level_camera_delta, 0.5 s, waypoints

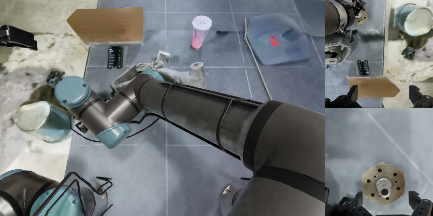R -244 668 228, -13 99 11, -68 -1 -73, 80. L -348 336 301, -2 87 49, -100 -2 -1, 87. Camera 749, 0 92 38, 100 0 0

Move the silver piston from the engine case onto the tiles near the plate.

R500493502500500500500
